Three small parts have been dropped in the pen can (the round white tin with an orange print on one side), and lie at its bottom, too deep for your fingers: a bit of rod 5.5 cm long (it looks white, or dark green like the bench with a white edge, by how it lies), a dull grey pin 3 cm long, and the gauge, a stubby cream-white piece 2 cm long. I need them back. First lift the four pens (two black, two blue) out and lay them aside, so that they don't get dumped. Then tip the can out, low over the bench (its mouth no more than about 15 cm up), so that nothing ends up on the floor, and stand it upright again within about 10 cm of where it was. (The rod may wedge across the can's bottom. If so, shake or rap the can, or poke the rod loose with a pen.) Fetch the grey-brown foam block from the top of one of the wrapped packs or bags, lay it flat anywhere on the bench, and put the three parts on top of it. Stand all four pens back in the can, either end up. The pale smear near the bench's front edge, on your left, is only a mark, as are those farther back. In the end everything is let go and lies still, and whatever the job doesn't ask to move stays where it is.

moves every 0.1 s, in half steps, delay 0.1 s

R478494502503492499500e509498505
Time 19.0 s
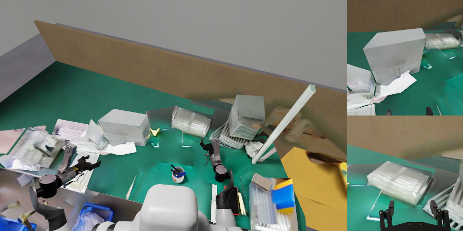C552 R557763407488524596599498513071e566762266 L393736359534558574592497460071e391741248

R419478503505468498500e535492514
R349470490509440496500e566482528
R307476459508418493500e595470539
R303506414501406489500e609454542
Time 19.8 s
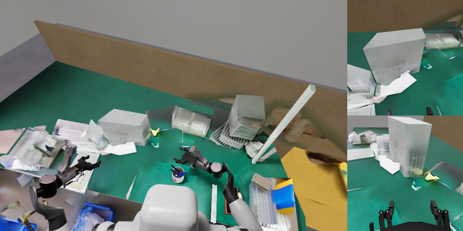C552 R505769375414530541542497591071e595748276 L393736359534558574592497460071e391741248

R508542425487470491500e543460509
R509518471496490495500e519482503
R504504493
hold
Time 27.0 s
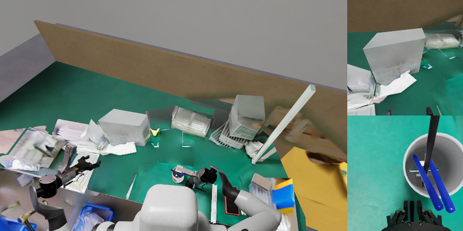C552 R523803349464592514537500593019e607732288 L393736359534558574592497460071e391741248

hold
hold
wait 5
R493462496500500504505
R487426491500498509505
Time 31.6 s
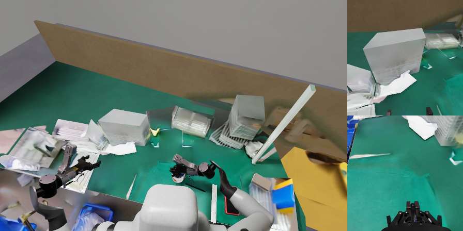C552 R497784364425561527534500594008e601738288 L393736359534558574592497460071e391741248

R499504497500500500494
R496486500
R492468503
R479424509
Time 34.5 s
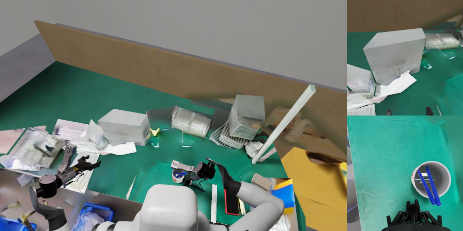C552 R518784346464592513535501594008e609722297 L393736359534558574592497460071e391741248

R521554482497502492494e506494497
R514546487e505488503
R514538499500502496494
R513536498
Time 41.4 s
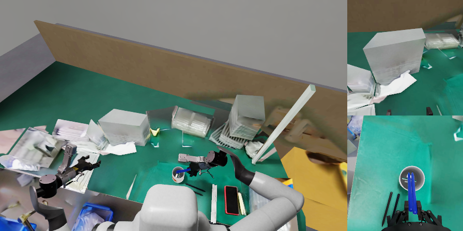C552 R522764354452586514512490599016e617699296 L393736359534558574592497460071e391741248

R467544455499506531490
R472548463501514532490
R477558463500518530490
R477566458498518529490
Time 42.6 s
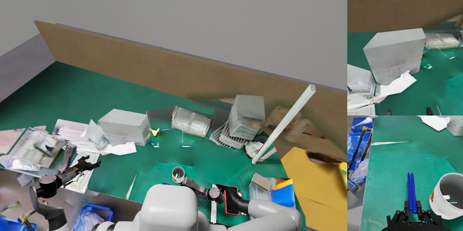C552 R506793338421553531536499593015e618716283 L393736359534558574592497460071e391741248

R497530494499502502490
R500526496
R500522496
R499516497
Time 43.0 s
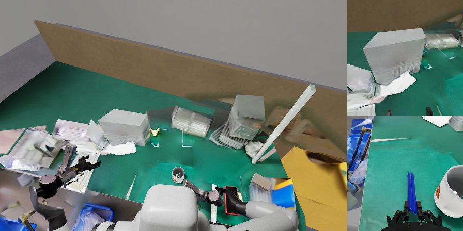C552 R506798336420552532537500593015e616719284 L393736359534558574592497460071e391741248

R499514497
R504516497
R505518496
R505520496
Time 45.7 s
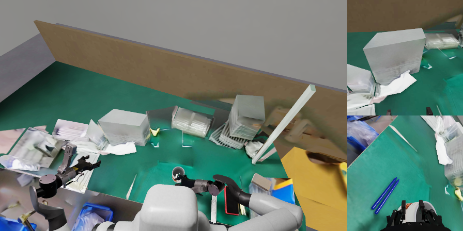C552 R506781344422556529480435573026e618711286 L393736359534558574592497460071e391741248

R497496501572448475500e500502500
R496498498570448474500e500502500
R497498501572450475500
R495498497572448475500
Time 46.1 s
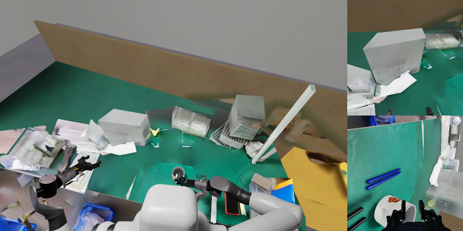C552 R506781345423556530446417516026e618710287 L393736359534558574592497460071e391741248

R496498495570448474500
R496498495570448474500
R494496494570446474500
R494498494570446474500
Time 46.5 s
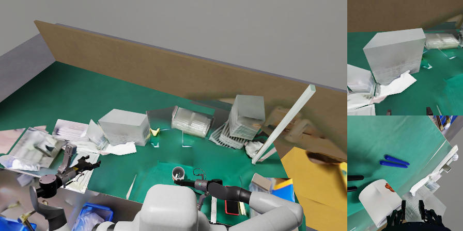C552 R506781345423556530438443446026e618709288 L393736359534558574592497460071e391741248

R496496495570446474500
R496498495570448474500
R494498503542468484500
R492498507515486492500
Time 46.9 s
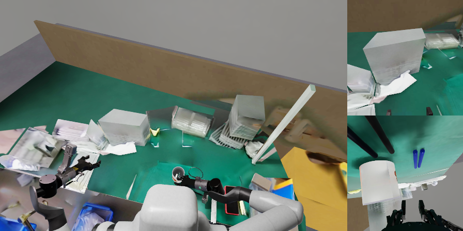C552 R506781345422555530454483413026e618708290 L393736359534558574592497460071e391741248

R493500517508490493500
R494500520508490493500
R494498520507490495500
R496498516507492495500
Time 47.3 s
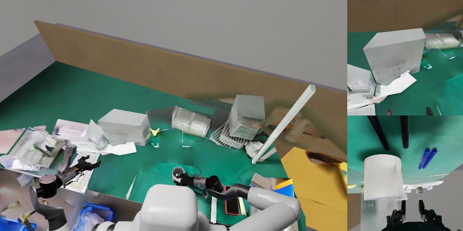C552 R505781348423557529460492409026e617708292 L393736359534558574592497460071e391741248

R497498514506494497500
R495498513506494497500
R495498513505494496500
R495498513505492496500
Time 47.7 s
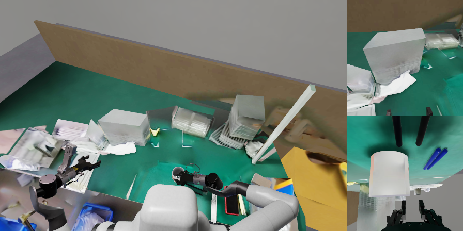C552 R505781351424558528464498407026e616707295 L393736359534558574592497460071e391741248

R495498509504494497500
R496496503
R496498498
hold
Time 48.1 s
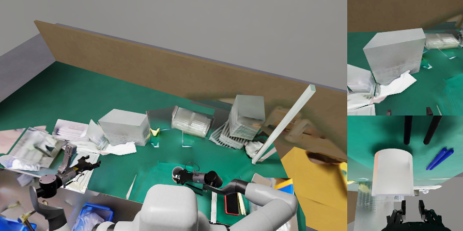C552 R504781352424559527466500406026e615708296 L393736359534558574592497460071e391741248

R498510499
R498520499
R497532496
R498534495
R498524495
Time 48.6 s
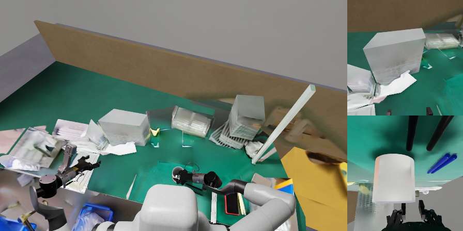C552 R504784353424558527466500406026e614709297 L393736359534558574592497460071e391741248

R498514495
R497510496
R498508495500500500475
R500504496500500500475
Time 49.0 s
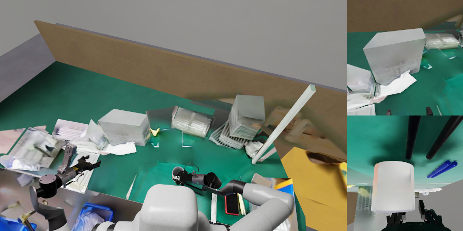C552 R504787353424559528466500406021e614710297 L393736359534558574592497460071e391741248

R498502495498500499485
hold
R497500496
R497500496
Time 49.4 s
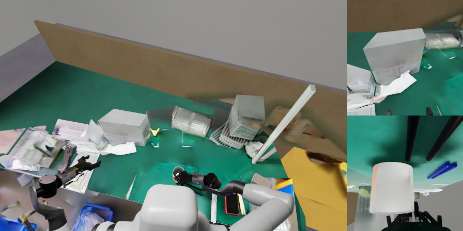C552 R504787353424559528466500406004e614710297 L393736359534558574592497460071e391741248

R497484496
R499468497
R499472502
R500486504
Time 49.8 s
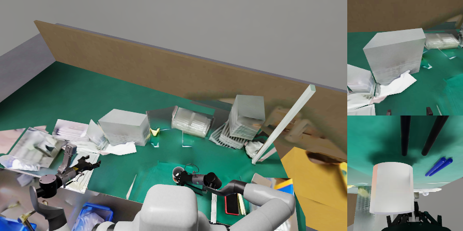C552 R504785352424560527466499406004e614709297 L393736359534558574592497460071e391741248

R499496502
R499496502
R499496502
R499496502
R499496502
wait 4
R503498504498502504497
R505496507494506506497
R517494516488516510497
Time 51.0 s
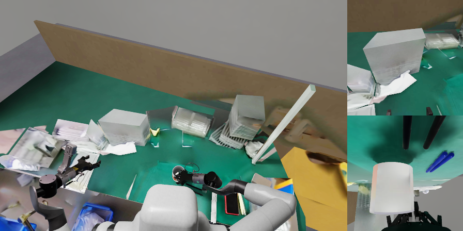C552 R504783353423558528464498407004e615708296 L393736359534558574592497460071e391741248

R523492521481522515497
R528492528480524517497
R528492528480524517497
R528492528479526518497
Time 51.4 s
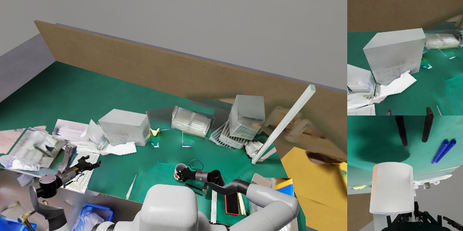C552 R509780358422553533451480415004e616708293 L393736359534558574592497460071e391741248

R529492527478526520497
R529494527478524520497
R529494527478524520497
R526496527480524521497
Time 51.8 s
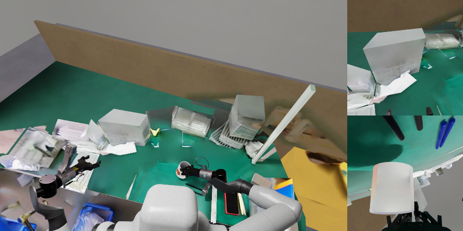C552 R514777364420546539442459430004e617708291 L393736359534558574592497460071e391741248

R527496526482522522497
R527498526482522522497
R529500527482524522497
R527502526481522524497
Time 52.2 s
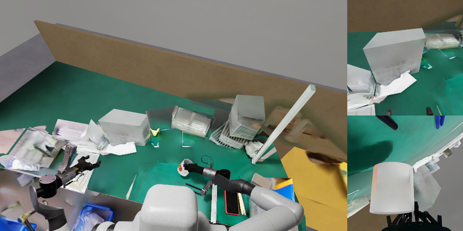C552 R518776369420539546440443444004e618709289 L393736359534558574592497460071e391741248

R526504523481522524497
R527504526482522525497
R524506524483520527497
R524510524483520527497
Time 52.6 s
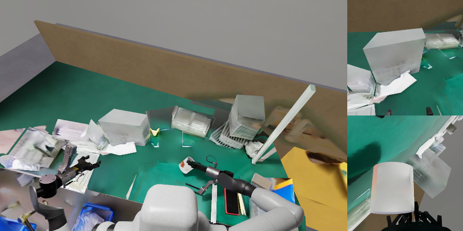C552 R524775375422531554445426462004e618711288 L393736359534558574592497460071e391741248

R524510524483520527497
R524510524483518527497
R524512524485518528497
R524514524484518530497
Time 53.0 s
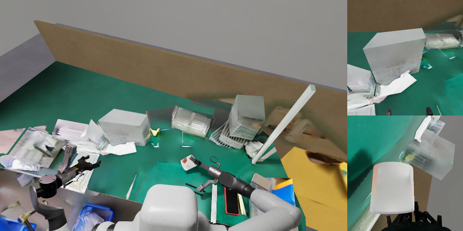C552 R530775381425520563459411480004e616715288 L393736359534558574592497460071e391741248

R524516524484516530497
R522516523486516531497
R520516522489514530497
R512514511492508519497
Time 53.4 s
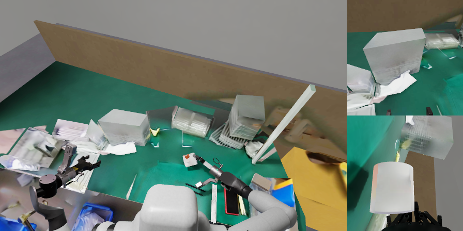C552 R534777386429511569476403491004e614719288 L393736359534558574592497460071e391741248

R511512510493506514497
R509508509493506517497
R509510509494506515497
R507510508493506512497
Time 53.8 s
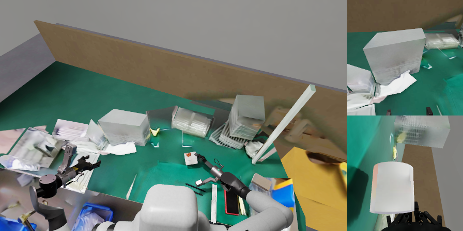C552 R537778389432506573488401497004e613722289 L393736359534558574592497460071e391741248

R504508505495506509497
R504506505497504510497
R506508506495504513497
R505506507494504511497
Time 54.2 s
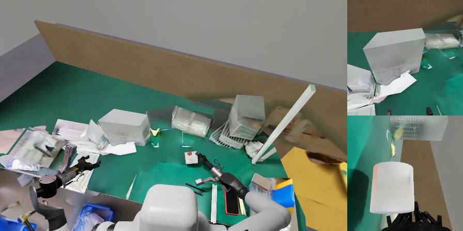C552 R539779391434503575495400500004e611724289 L393736359534558574592497460071e391741248

R499506502473502533497
R498504499451502558497
R497506496446500564497
R496504495446500564497
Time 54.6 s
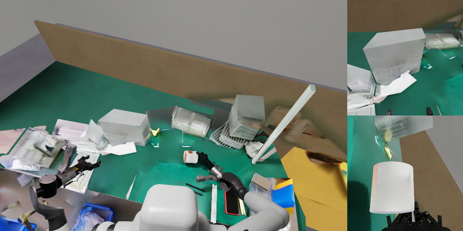C552 R540779392436502577525406523004e610726289 L393736359534558574592497460071e391741248

R496504495447500562497
R496504495449500559497e498514487
R496504495452500556497e497514489
R497502494456500554497
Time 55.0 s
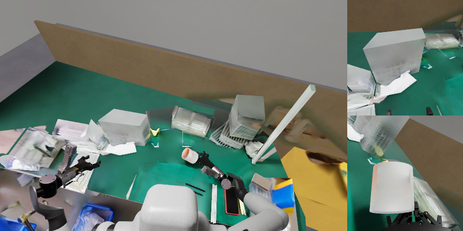C552 R540780392436502577561441553004e610728288 L393736359534558574592497460071e391741248

R495504493461498547497
R496502495464500542497
R494504494471500534497
R492504494476498528497
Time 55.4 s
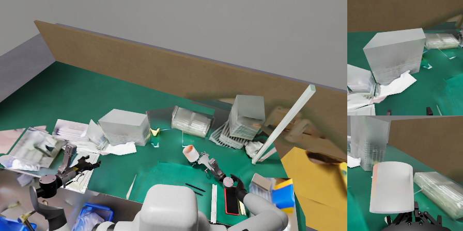C552 R540780392436502577575481563004e610728287 L393736359534558574592497460071e391741248

R497504494487498516497
R496502495
R497502496
R497502496
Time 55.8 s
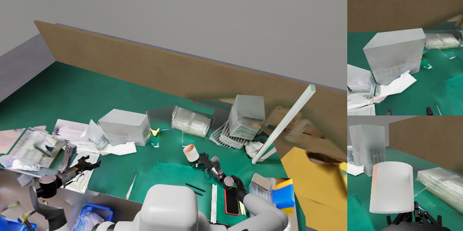C552 R539780392436502576576493564004e610729287 L393736359534558574592497460071e391741248

R497502496
R497502496
hold
hold
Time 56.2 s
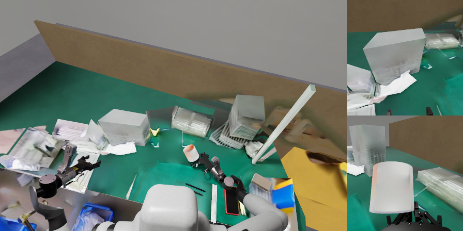C552 R539780391435502576576493565004e610728287 L393736359534558574592497460071e391741248

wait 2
R500502500528500468497
R500502500552498437497
R499498502538500454497
R504494505540500453497
R502498501558498433497
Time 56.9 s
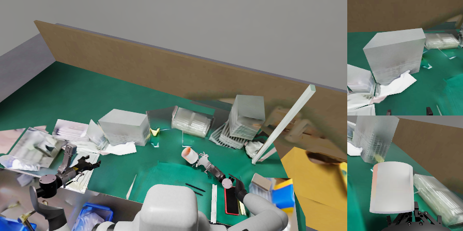C552 R539780391435502576566452558004e610728287 L393736359534558574592497460071e391741248

R504498502567500425497
R505498503565500424497
R502496501564498425497
R503492504567498425497
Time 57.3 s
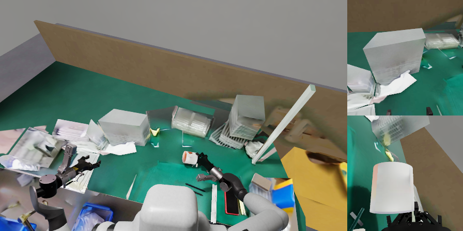C552 R539781391435503576524406524004e610727288 L393736359534558574592497460071e391741248

R496492498540496453497
R493490492514496482497e506496492
R486488484508490481497e513488489
R483486477510488472497
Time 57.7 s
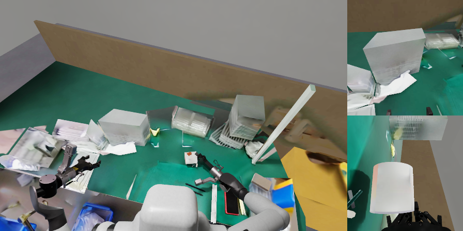C552 R538780390433504574494400500004e611726288 L393736359534558574592497460071e391741248

R479480475512486468497
R476478474514484469497
R476480474514482469497
R476482474515482467497
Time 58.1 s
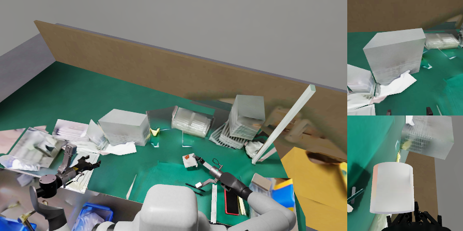C552 R533778385428514568472404490004e615721286 L393736359534558574592497460071e391741248

R476484474517482468497
R476486474516482470497
R476490474515482472497
R476492474517480473497
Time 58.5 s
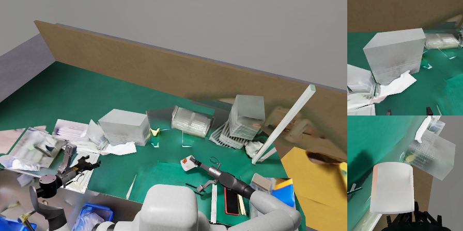C552 R528776379424524560454415476004e617716286 L393736359534558574592497460071e391741248

R476494474518478471497
R476496474518478471497
R476496474518480474497
R475498471518478475497
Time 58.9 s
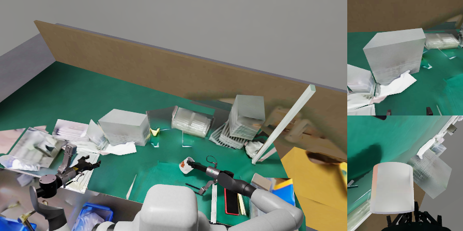C552 R523776373421534552442430458004e618713286 L393736359534558574592497460071e391741248

R475502471519476476497
R476504474520476475497
R474506473519478476497
R471504473520476479497
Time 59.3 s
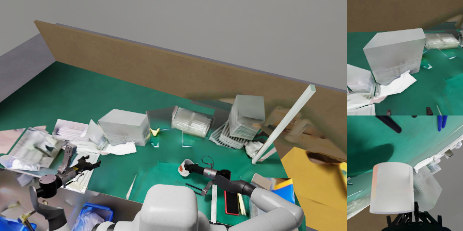C552 R518777368421542544439448440004e618711287 L393736359534558574592497460071e391741248

R472506472521476477497
R472508472521476477497
R468510470520474479497
R470512471521474482497
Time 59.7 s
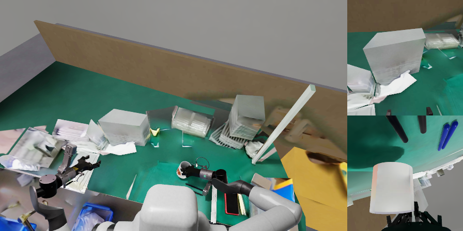C552 R512780361422551536445470422004e617711290 L393736359534558574592497460071e391741248

R471512469521474482497
R473514470521474482497
R481506481515484490497
R483504484511486492497
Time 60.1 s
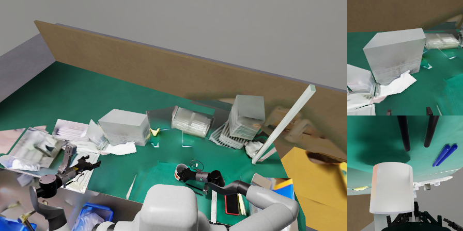C552 R508782357422555531455486412004e616711292 L393736359534558574592497460071e391741248

R484508483513484489497
R481508481512484490497
R485504485508490493497
R493506492506494497497
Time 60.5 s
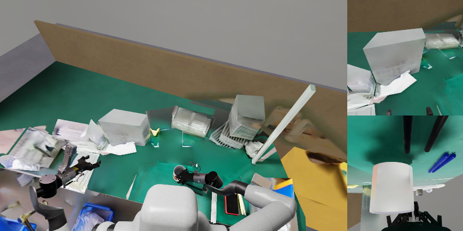C552 R505784354424558528463496407004e615711294 L393736359534558574592497460071e391741248

R494510494504496497497
R496514495503496499497
R497516494503496499497
R498512495
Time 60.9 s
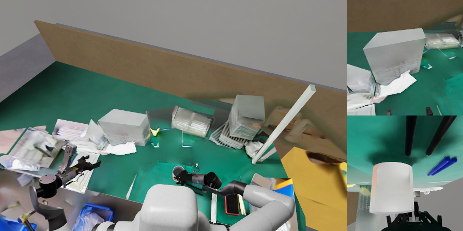C552 R504786353424558528465500406004e614712295 L393736359534558574592497460071e391741248

R498508495
R499506497
R499504497500498500523
R499502497500498500523
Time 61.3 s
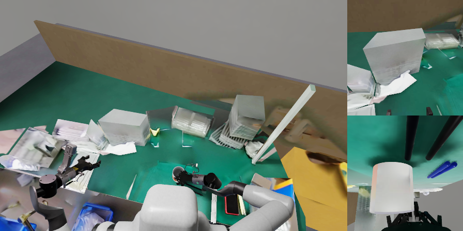C552 R504787353424558528466500406007e614712295 L393736359534558574592497460071e391741248

R499502497500500500519
R500502496500500500505
R500502496
R500502496
